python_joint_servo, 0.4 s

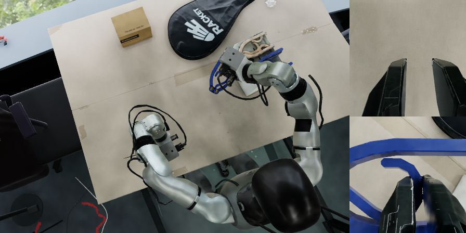R joints -103 -41 38 26 74 92 0, 377 -63 206, 47 34 -81, 63 -78 4, 8. L joints -104 59 -129 40 -40 -86 -82, 217 202 73, -44 -5 -90, -13 99 0, 19. Camera 172 190 942, 17 -7 -98, -36 -93 0
right.servo_j([-1.791, -0.720, 0.656, 0.455, 1.298, 1.613, -0.001])
right.gripper.move(0.008)
left.servo_j([-1.807, 1.032, -2.251, 0.697, -0.693, -1.508, -1.440])
left.gripper.move(0.019)

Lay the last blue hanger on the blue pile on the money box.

right.servo_j([-1.822, -0.915, 0.718, 0.539, 1.730, 1.614, -0.372])
right.gripper.move(0.000)
left.gripper.move(0.018)
